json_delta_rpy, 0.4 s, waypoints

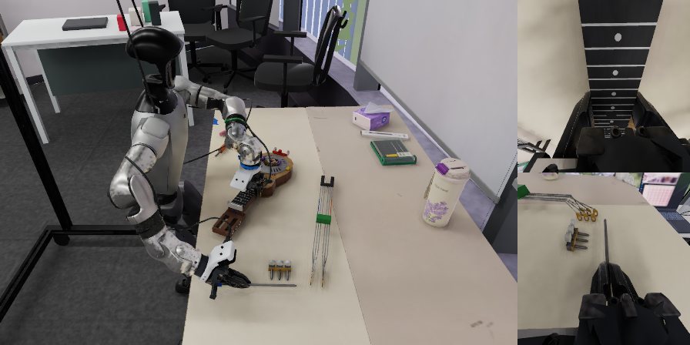R 235 -402 35, 87 -6 -48, -6 -100 1, 5. L 246 -60 26, 0 -1 -100, -89 46 0, 44. Camera 257 -963 768, 1 81 -59, 100 -2 0

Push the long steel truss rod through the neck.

{"right": {"position": {"x": -34.6, "y": 57.2, "z": 41.1}, "rotation": {"roll": -6.7, "pitch": -6.9, "yaw": 26.6}, "grip": 0.00}, "left": {"position": {"x": 0.1, "y": 0.1, "z": 0.1}, "rotation": {"roll": 0.0, "pitch": 0.0, "yaw": 0.1}, "grip": 0.35}}
